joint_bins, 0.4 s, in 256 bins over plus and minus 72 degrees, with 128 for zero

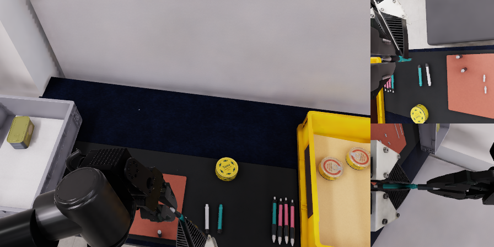R joints 6 -32 58 -93 6 -15 -37, 400 22 212, 88 47 -6, 46 -81 37, 10. L joints -43 35 -59 -120 164 -66 74, 407 52 270, 5 -39 -92, 100 -1 6, 12. Camera 167 -16 1001, 54 9 -83, 16 -99 0

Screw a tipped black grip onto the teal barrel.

128 128 128 128 128 128 128 0 126 130 129 124 128 126 131 0
